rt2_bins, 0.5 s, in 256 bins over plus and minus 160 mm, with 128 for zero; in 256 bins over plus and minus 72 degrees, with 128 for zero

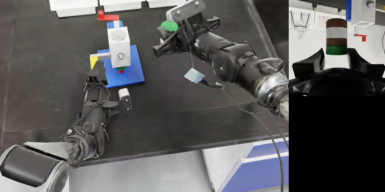R 535 -83 265, 84 36 -40, -40 92 0, 40. L 545 96 126, 98 -19 1, -1 1 100, 19. Camera 13 50 819, 52 -7 -85, -14 -99 0

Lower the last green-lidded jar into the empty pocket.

0 128 128 128 128 128 128 255 129 129 128 128 128 129 204
